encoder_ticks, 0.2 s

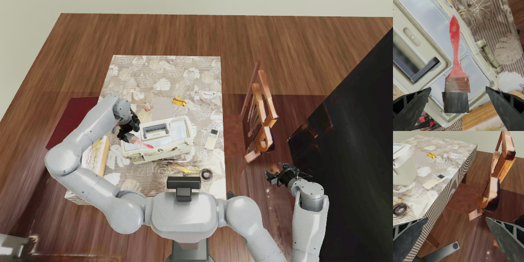R joints 13 58 -9 -129 53 31 49, 247 -403 249, 75 29 -60, 37 -93 1, 78. L joints -39 -34 42 -91 -24 -1 -82, 416 302 236, -2 -5 -100, -90 43 0, 78. Camera -165 -40 1253, 52 0 -86, 1 -100 0
2194,2703,1941,586,2648,2402,2609,78,1608,1663,2524,1016,1776,2037,1112,78

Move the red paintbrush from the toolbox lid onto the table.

2194,2703,1941,586,2648,2402,2609,38,1615,1662,2525,1017,1780,2037,1120,78
